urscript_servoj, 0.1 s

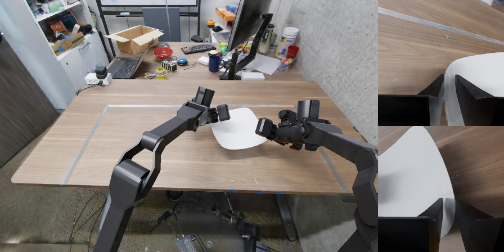R joints -10 107 73 -17 -22 11, 480 -271 97, 64 27 -72, -8 -91 -41, 11. L joints -28 138 117 -19 -1 -33, 574 -53 98, 68 -35 -64, -8 -91 41, 11. Camera 13 23 632, 69 2 -72, 2 -100 -1
servoj([-0.1775, 1.8705, 1.2767, -0.3005, -0.3860, 0.1956]) # right
rq_move(223) # right
servoj([-0.4887, 2.4147, 2.0439, -0.3278, -0.0097, -0.5742]) # left
rq_move(223) # left

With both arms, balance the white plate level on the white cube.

servoj([-0.1709, 1.8726, 1.2671, -0.2924, -0.3773, 0.2039]) # right
rq_move(118) # right
servoj([-0.4884, 2.4175, 2.0349, -0.3175, -0.0077, -0.5736]) # left
rq_move(118) # left
